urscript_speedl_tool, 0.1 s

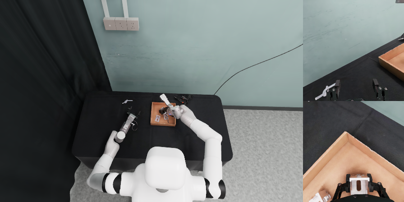R 90 1307 745, -38 76 52, 81 0 59, 35. L -133 1247 705, 37 11 92, 87 30 -38, 70. Camera 1337, 0 84 54, 100 0 0

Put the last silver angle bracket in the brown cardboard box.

speedl(in_tool([0.004, 0.002, -0.004, -0.04, -0.04, -0.01]), a=5) # right
rq_move(65) # right
speedl(in_tool([0.000, 0.000, 0.000, 0.00, 0.00, 0.00]), a=5) # left
rq_move(0) # left
